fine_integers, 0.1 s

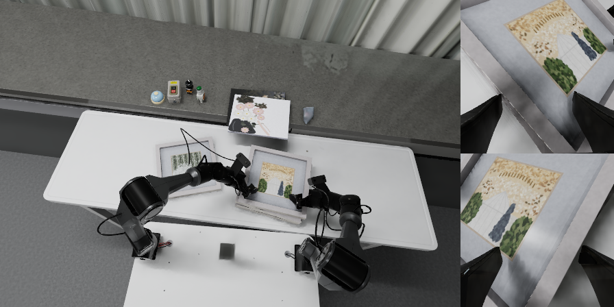R 211 -268 91, 45 42 -78, 36 -89 -27, 86. L 244 -59 90, 19 -60 -78, -76 -60 27, 85. Camera -110 6 1001, 46 1 -89, 7 -100 2
21093,-26833,9096,-26327,-3859,-7608,8640,24367,-5934,8994,23591,-10144,5948,8538

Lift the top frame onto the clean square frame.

20572,-24499,12044,-25281,-4481,-7775,8546,23579,-7403,12891,22894,-10819,6736,8520
